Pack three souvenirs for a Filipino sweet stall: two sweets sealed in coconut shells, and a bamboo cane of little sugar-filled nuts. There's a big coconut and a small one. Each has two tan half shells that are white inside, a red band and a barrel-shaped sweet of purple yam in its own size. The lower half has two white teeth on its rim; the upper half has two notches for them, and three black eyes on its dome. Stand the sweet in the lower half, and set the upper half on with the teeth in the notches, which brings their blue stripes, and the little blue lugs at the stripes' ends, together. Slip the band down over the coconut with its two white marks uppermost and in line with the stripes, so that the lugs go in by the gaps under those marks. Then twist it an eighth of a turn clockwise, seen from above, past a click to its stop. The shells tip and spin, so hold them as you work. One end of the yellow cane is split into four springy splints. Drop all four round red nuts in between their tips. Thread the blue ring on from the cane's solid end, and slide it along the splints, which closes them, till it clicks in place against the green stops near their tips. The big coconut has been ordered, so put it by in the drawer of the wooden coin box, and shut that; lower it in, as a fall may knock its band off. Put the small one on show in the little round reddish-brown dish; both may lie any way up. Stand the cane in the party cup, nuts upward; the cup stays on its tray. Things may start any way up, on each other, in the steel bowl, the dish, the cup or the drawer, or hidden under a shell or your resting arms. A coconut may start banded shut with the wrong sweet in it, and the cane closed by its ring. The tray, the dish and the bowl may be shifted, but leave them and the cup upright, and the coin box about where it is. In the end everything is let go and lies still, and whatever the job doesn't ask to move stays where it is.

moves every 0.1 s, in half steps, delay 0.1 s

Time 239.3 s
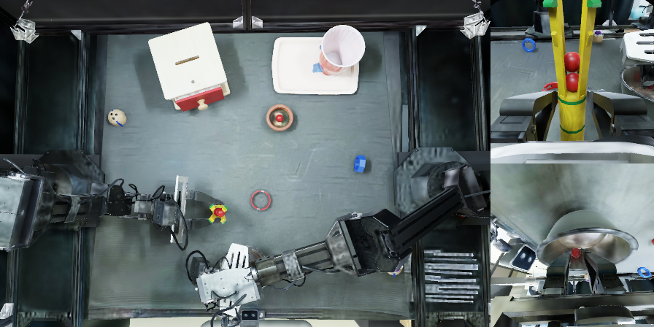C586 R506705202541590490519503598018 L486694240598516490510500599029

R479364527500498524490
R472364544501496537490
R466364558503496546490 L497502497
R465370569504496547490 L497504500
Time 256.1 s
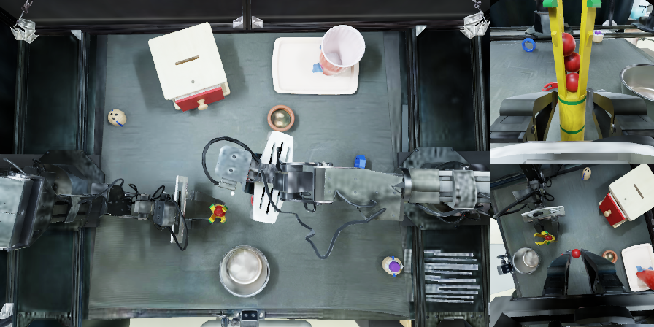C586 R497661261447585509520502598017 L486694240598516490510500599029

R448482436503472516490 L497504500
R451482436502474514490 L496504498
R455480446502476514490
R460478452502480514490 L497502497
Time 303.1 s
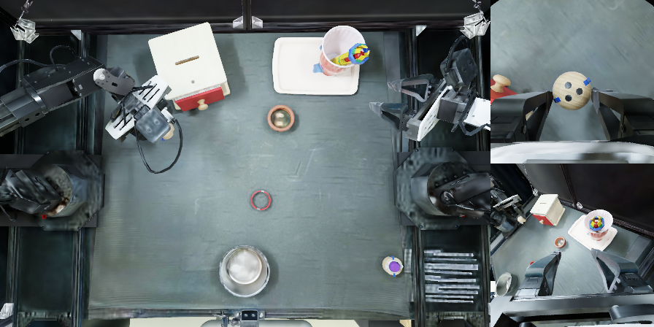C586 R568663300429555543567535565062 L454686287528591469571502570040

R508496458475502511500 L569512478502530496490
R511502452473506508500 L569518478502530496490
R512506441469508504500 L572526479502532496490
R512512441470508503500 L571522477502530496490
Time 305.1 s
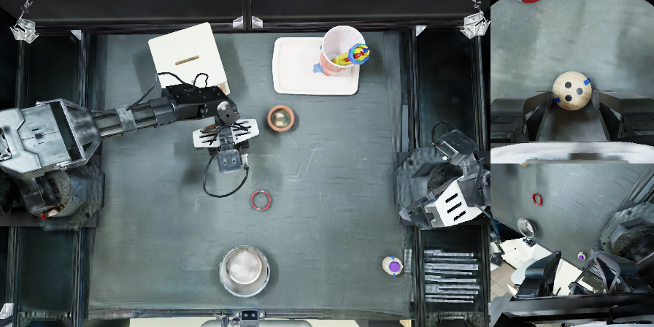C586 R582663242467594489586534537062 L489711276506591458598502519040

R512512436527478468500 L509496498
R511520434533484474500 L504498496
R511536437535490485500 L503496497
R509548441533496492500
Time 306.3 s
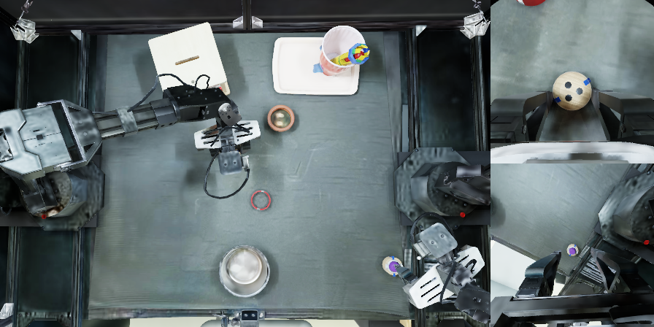C586 R587683215483597520587506549062 L490711275507591459598501518040

R507558481517502501500
R506550486514502501500
R503544489513502502500
R505542490511502501500
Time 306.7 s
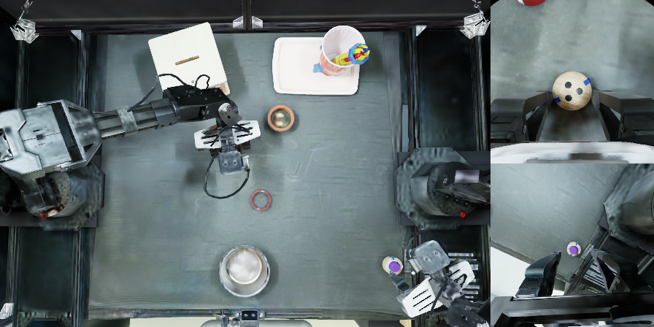C586 R589692210482595526588503548062 L490711275507591459598501518040

R502534490511502501500
R502528493510502502500
R499522493507502502500
R500518494506500500500
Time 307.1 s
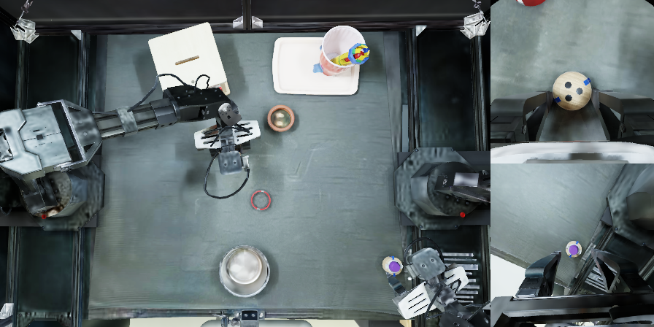C586 R590697208483594530588501548062 L490711275506591459598501518040

R497514494506502500500
R497514494507502502500
R499514496507502502500
R497510497
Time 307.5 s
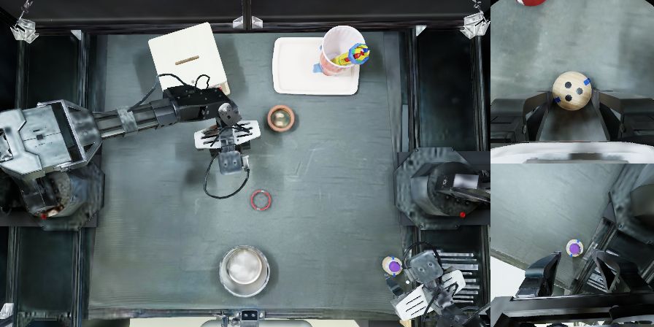C586 R590700206483593532588500547062 L490711275506591459598501518040

R497506500
R497502503
R497502503
R497502505
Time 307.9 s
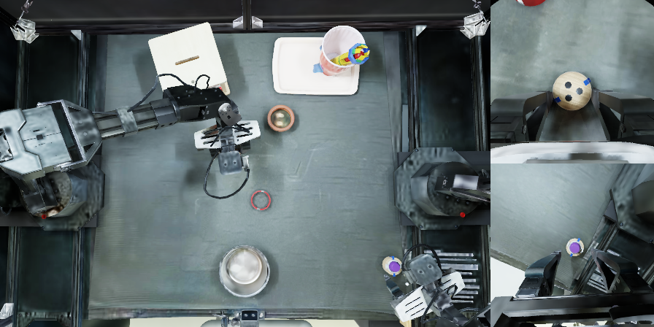C586 R590700206483593533588500547062 L490711275506591459598501518040

R497502505
R497500503
hold
hold
hold
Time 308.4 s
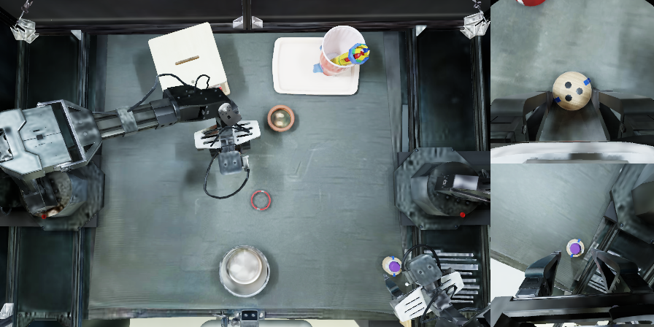C586 R590700206482593533588500547062 L490711275506591459598501518040

hold
R499512501 L500500500500500500514
R498526504 L500500500500500500514
R498534507 L500486503500500500512
R499540511 L498474504
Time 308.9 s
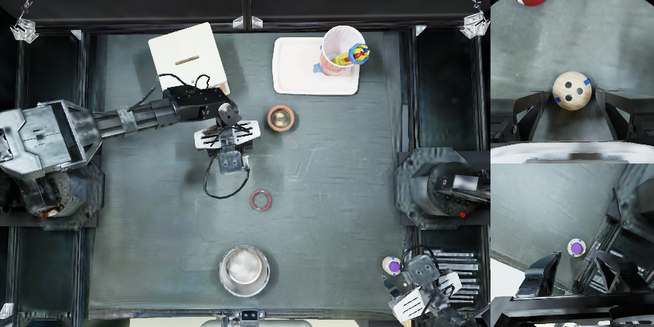C586 R589703205482593533588501547062 L490710275507591459598501518053

R498540513 L501452504500494500500
R496540514 L501440501499484501500
R496528514 L508444488499472499500
R499514514 L516456475499464499500
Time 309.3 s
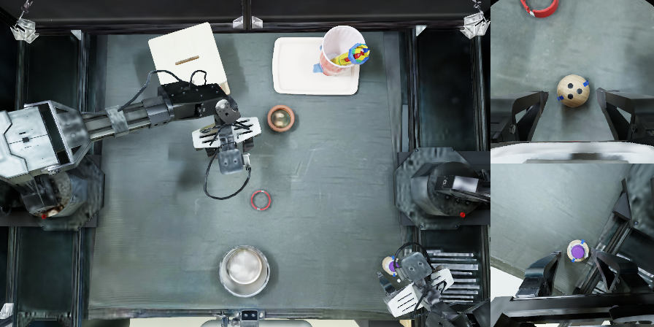C586 R589709206482593532588501548062 L491700275511591459597500526053

R499506511 L516468467499458499500
R501506513 L512480457497458500500
R501504513 L511490452496458498500
R501504513 L512496457496458498500
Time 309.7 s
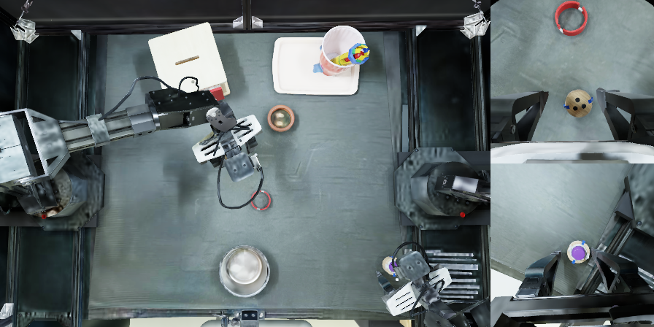C586 R589710206482593533588500548062 L495694269524590463586498551053

R501504510 L511502458497458500500
R501502504 L512508460497460500500
L514510461497460500500
L511514461497458500500
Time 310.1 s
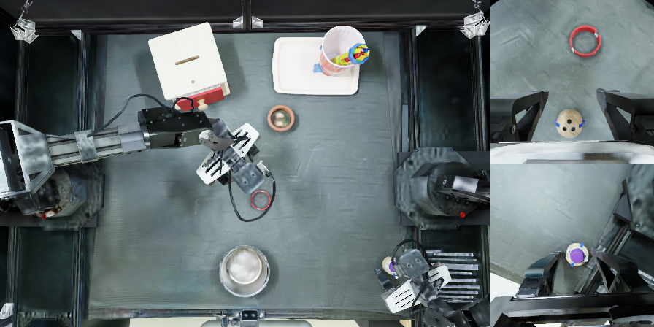C586 R589710207482593533588500547062 L499693263534589470569498573053

L512512462497458500500
L512512462499460499500
L511512464500460500500
L511512464500460500500
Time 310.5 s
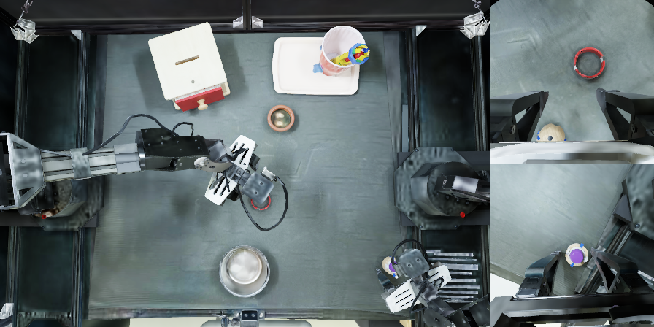C586 R589710207482593534588500547062 L502693256543588479546499589053

L512514465500460500500
L510514467500460500500
L513520467501460499500
L513526467503462500500
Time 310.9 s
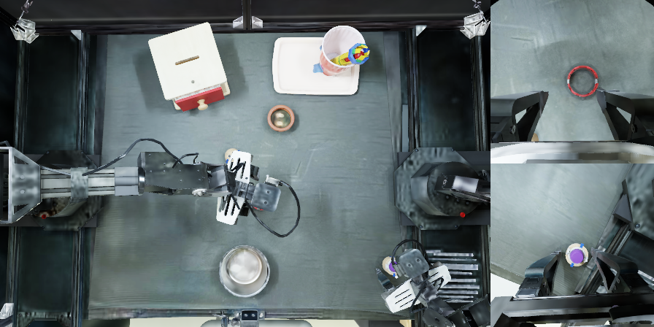C586 R589710207482593533588500547062 L506693250549587490518501598053

L510540467503466500500
L510546472504472502500
L511544479504478502500
L509540484504484502500
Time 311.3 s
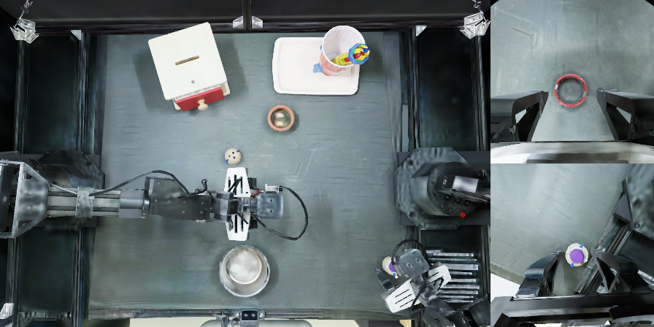C586 R589710207482593533588500547062 L507697245550586500496502600053

L511534488504488502500
L509530489503490500500
L506532489504492502500
L506528489503492500500
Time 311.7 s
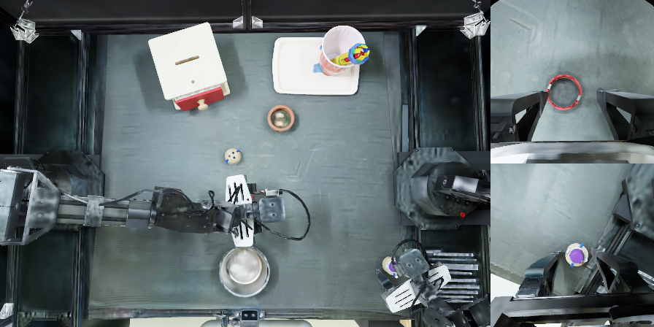C586 R589710207482593533588500547062 L509700243551586505487502599053

L506532489503492503500
L506528489503494503500
L505524493
L503518497
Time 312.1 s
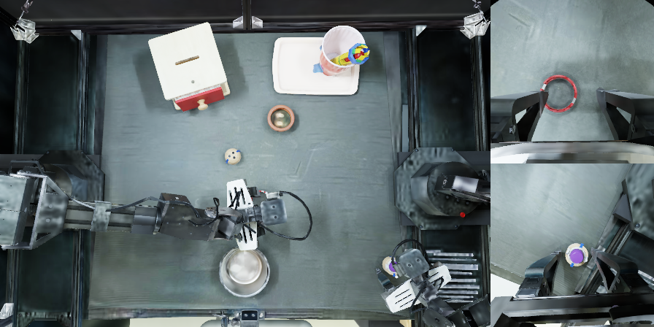C586 R589710207482593533588500547062 L510702241550586508482502598053

L500520500
L500518500
L500518500
L500512497
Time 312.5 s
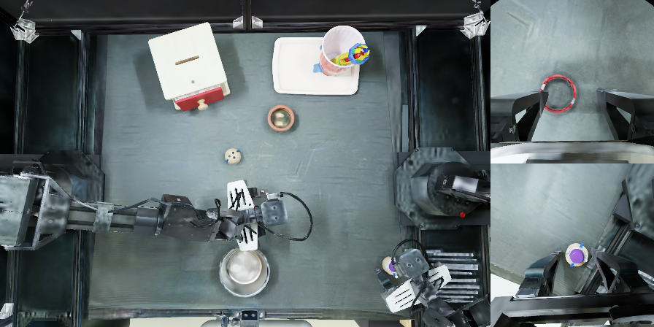C586 R589710207482593533588500547062 L510703241550586508482501598053

L500508500
hold
hold
hold
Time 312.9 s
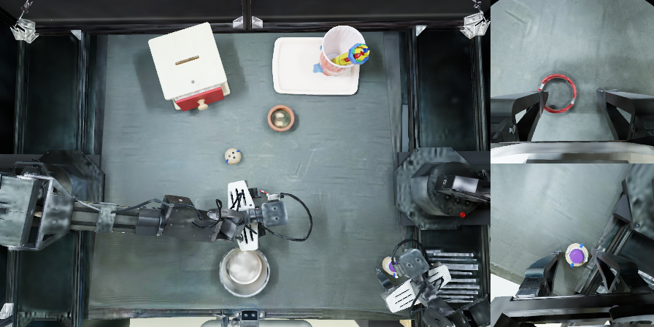C586 R589710207482593533588500547062 L510704241550586508482501598053

hold
R499500501500500500460 L500502500500500500485
R499500501500500500460 L500502500500500500485
R499498499500500500460 L500498500501500499492
R500500500500500500461
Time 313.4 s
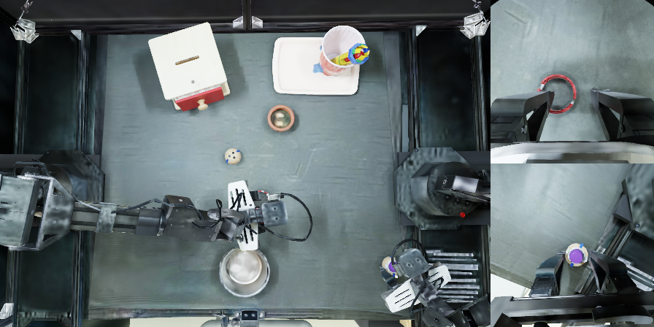C586 R589710207482593533588500547040 L510704241550586509482500598039

R500500500500500500461
R500500500500500500461
L499508501
L501516501
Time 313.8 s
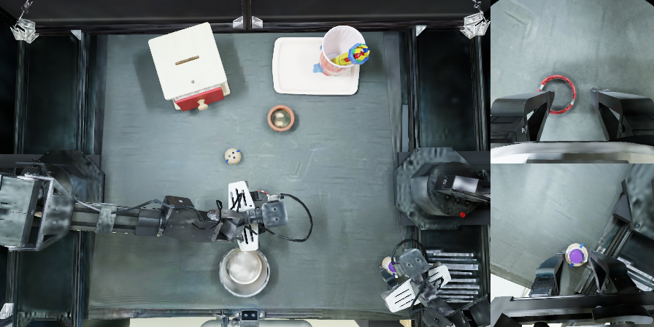C586 R589710207482593534588500547040 L510704241550586509483500598039

L501526501
L500528503
L500526503
L498518504
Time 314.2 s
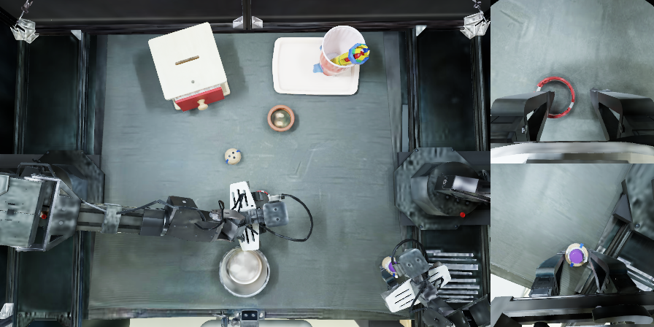C586 R589710207482593533588500547040 L511707241551586508483500599039

L498516504
L498518504
L497522503
L498520504
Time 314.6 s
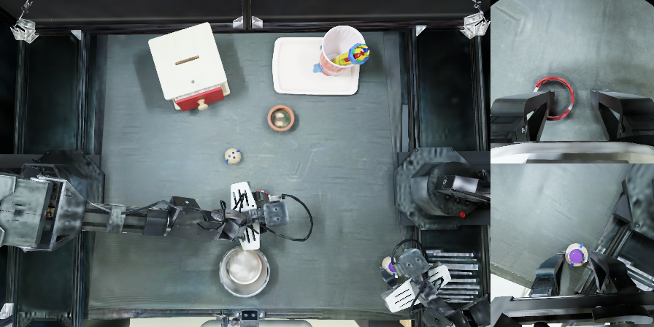C586 R589710207482593533588500547040 L512709241551586508483500599039

L497516505
L497510505
L497506505
L494506505
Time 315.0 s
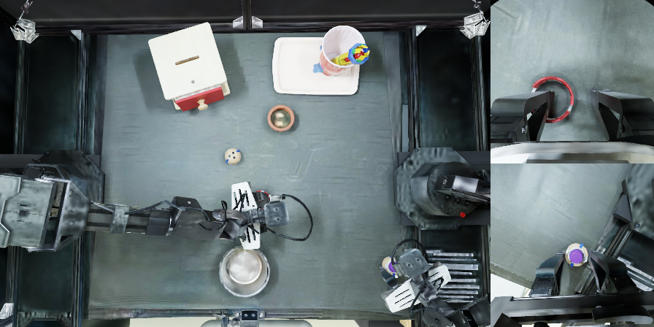C586 R589710207482593533588500547040 L512710241551586508483500599039

L496506504
L497504505
L496506504
L494504503
L496504501
L497504503
L497504503
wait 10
L498502504
hold
L499500501499500501461
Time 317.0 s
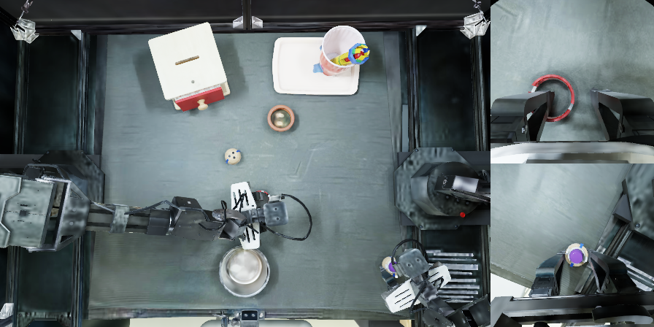C586 R589710207482593533588500547040 L511711241550586508483500599039

L500500500499500501461
L498502504500500500475
L501502504500500500495
hold
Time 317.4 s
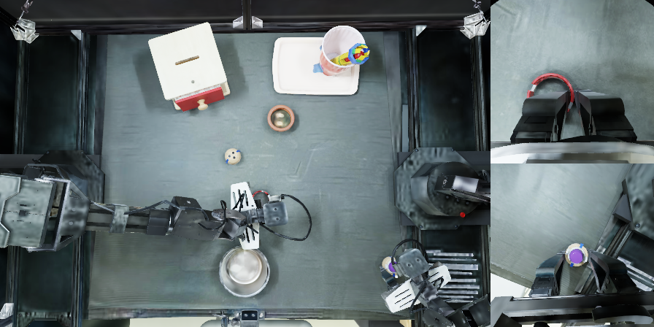C586 R589710207482593533588500547040 L511711240550586508483501599003

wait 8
R495470507500504500490 L497468500
R492442512500508500490 L492434500499500499497
R476450530500518500490 L474420489499506493497
R461472540499528501490 L459418475499510484497
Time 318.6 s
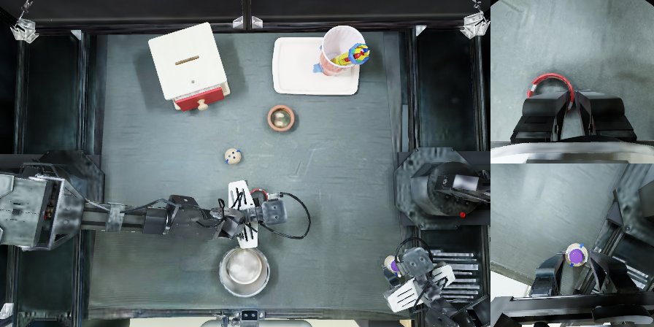C586 R588704210484592535590500543040 L508706242549587508483500599003

R461490540499528501490 L456434469499512484497
R464496543500528500490 L451442460499514484497
R462500550500528500490 L447440459498516483497
R462500550501528499490 L447444462498514483497
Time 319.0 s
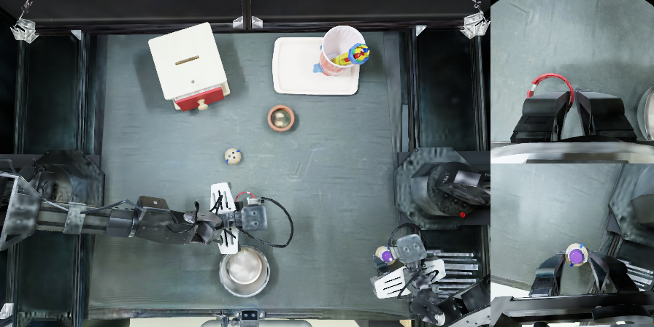C586 R581702217490593536597501525040 L498698239555583506489500599003

R462500550500528500490 L446444460498516483497
R462502553501530499490 L441446461499516484497
R463502549500528500490 L444450461499516484497
R459500547500528500490 L443450460499516484497
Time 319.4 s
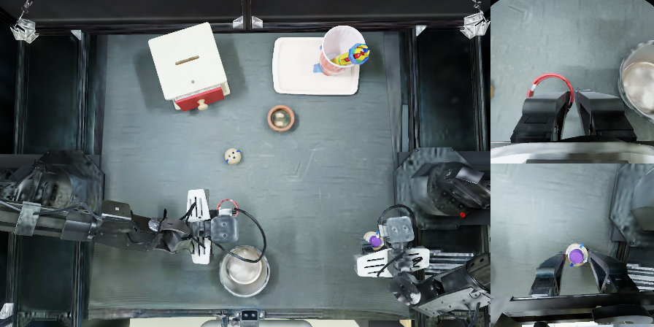C586 R574702226497593537600500507040 L488690234561579502496501600003

R453502547500528500490 L440448460499516484497
R451500541500526500490 L443452463499516484497
R441498536500526500490 L441454464499516484497
R434498535500528500490 L437454462499516487497
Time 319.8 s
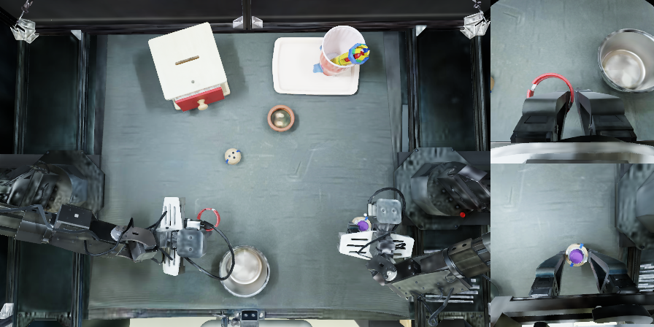C586 R567702234504593537600500490040 L477683230567574497503501600003

R436498533500526500490 L441456464499516487497
R427498530499524501490 L463472474499510493497
R422498527499524501490 L485488484499506496497
R421498525500524500490 L496496487
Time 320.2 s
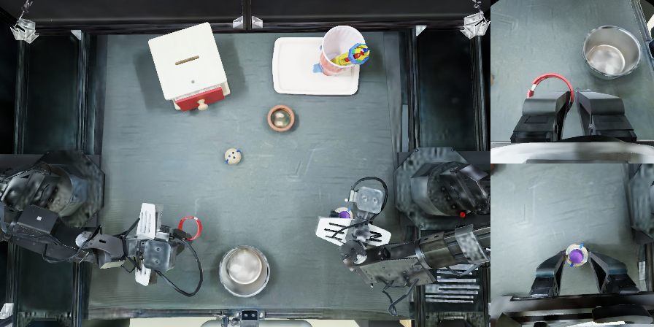C586 R555703239510593536597500474040 L470678226571571493509500600003

R418498525500526500490 L501496489
R415496525499524501490 L501496489
R415496525499524501490 L501496489
R415496525500526500490 L502496490
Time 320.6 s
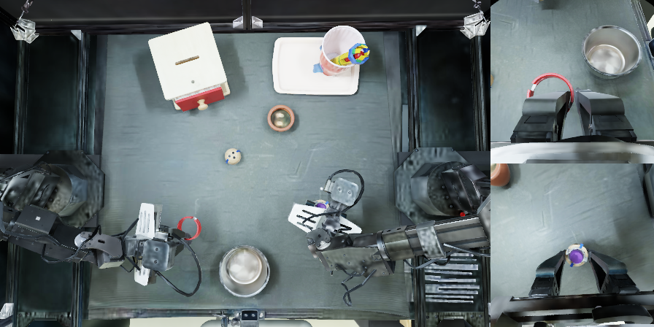C586 R541703244516593534591499460040 L470678226571570493509501600003

R414496523501526501490 L502496493
R414494523500524503490 L500498494
R414494523500526503490 L502498496
R414492526500526503490
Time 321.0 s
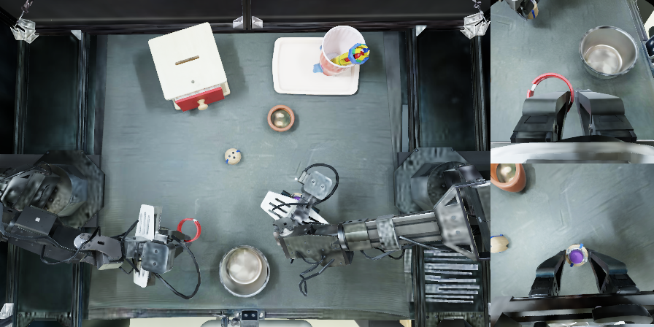C586 R527703248521592532585499447040 L469678225571570492510501599003

R415492525498526504490
R441492518498518504490
R448496514500514503490
R451500511500514503490
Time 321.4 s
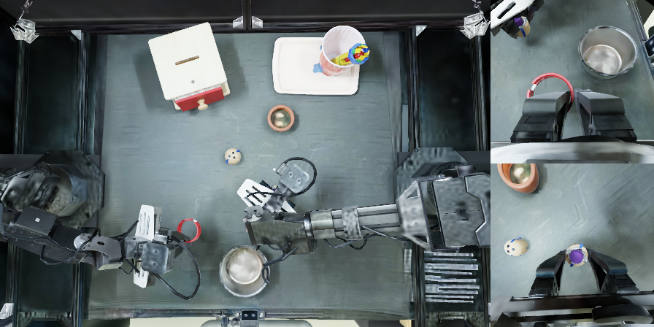C586 R517704251525592529578499437040 L469678225571570492510501599003

R451500511500514503490
R457498515498512504490
R473504508498508504490
R483506505500504506490
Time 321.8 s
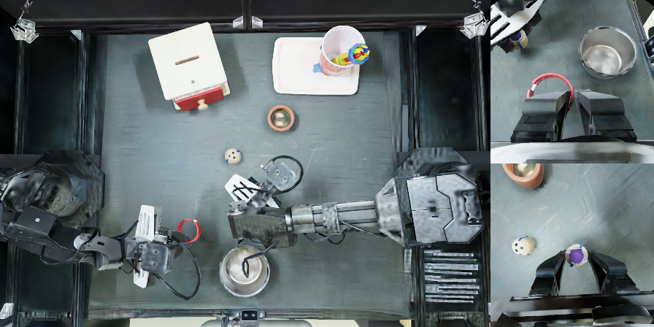C586 R511706253527592528573499432040 L470677225571570492510501599003

R489508499
R490508501
R491510502
R493510501
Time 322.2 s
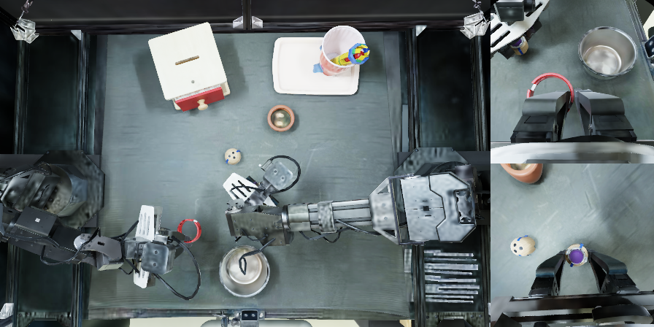C586 R510709253526593527573499432040 L470677225571570492510501599003

R496510501
R497504503
hold
R498494504
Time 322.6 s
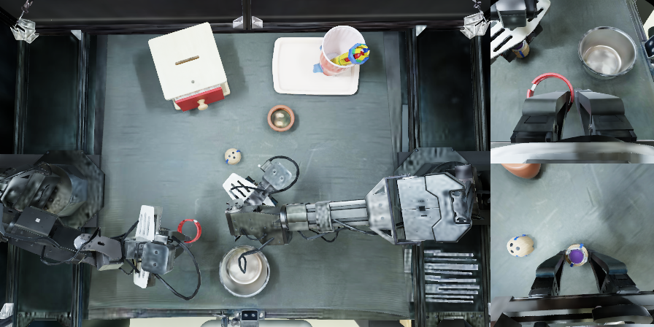C586 R509710253526593527573500432040 L470678225571570492510501599003

R497494503
R499496501
R500496503
R499496501
hold
R499496501
hold
hold
R499496501
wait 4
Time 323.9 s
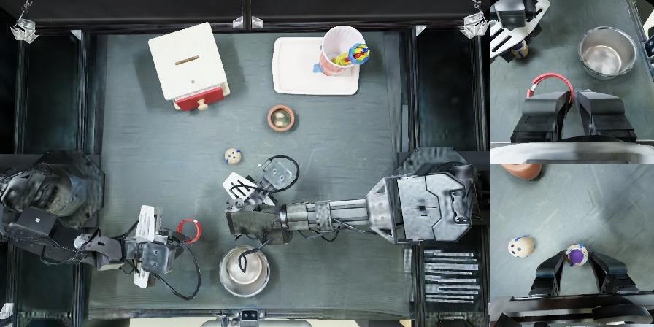C586 R509710253526593528573500431039 L470677225571570492510501599003

R500498497500500500524
R500500497499500499524
R499500499500500500520
hold
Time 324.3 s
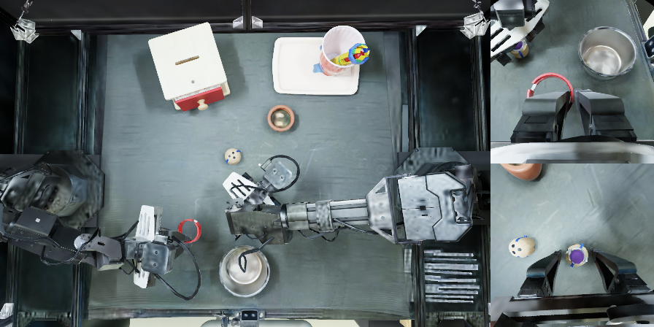C586 R509710253526593528573500431061 L470677225571570492510501599003

R499498496
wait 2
R497492497
R497484497
R493452495
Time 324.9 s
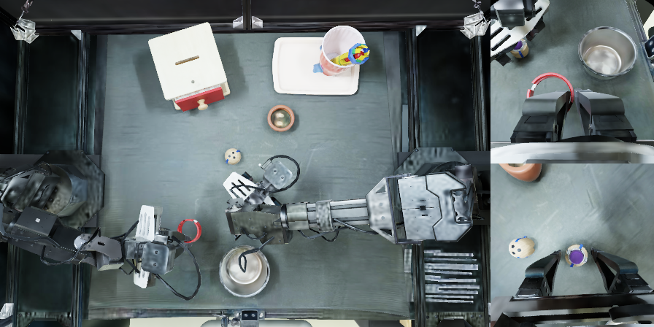C586 R510709253527592528572500431061 L470677225571570492510501599003

R489426491
R477414510500488503500
R466414533499478501500
R454440554501472501500
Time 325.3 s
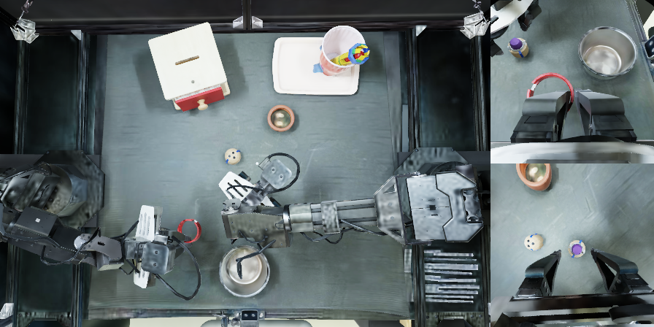C586 R506696254525593529577499436061 L470677225571570492510501599003

R449466569501472501500
R458490561503478500500
R458510559501478499500
R457520554501476499500
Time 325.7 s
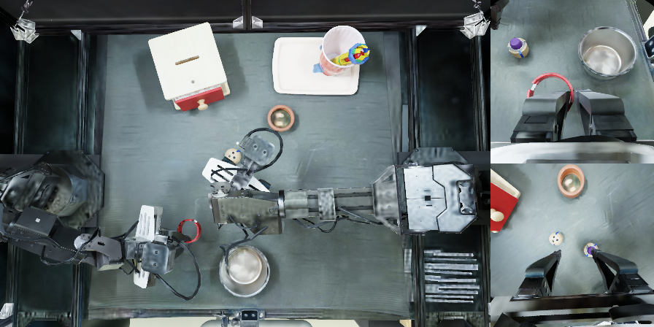C586 R499691265519593532586500449061 L470677225571570492510501599003

R463524549501478499500
R469532541503484500500
R477538528503488500500
R480536520501492499500
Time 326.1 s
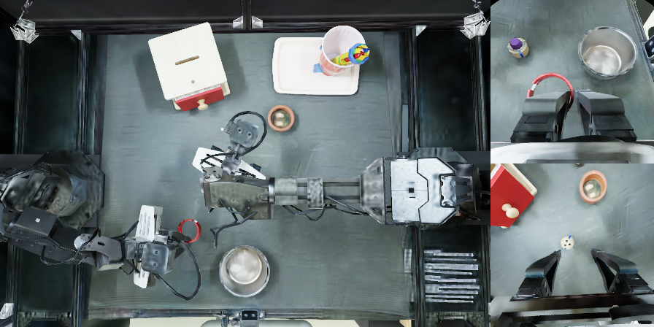C586 R494695271515593534591500458061 L470677225571570492510501599003

R485532513501492499500
R489530515
R491526516
R492526515500496500500
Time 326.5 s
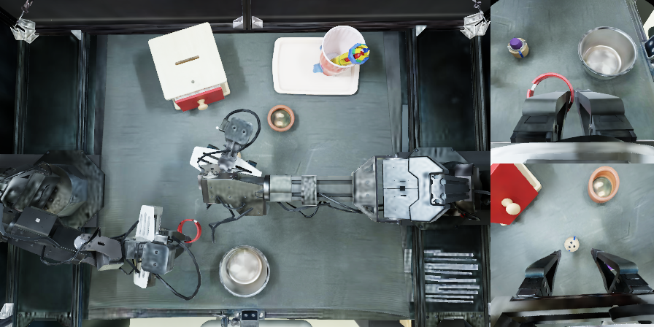C586 R493698273514593535592500461061 L470677225571570492510501599003

R491524514500494500500
R492526512500494497500
R497526511
R497520508
